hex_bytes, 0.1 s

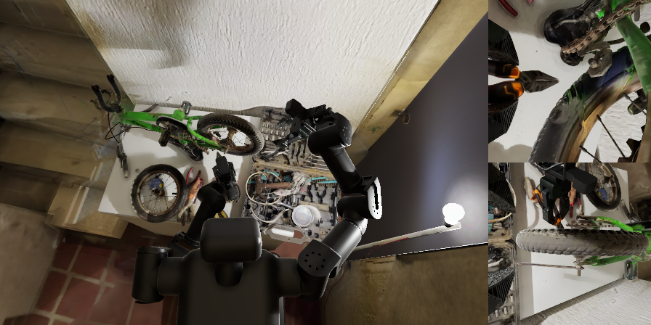R 114 953 531, -63 76 17, 26 -1 97, 70. L -127 1230 513, -23 65 73, 95 -2 31, 43. Camera 1309, -1 92 39, 100 1 0

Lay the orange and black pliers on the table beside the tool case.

80080080080080080042C7EB8728858AE8277A2FFF
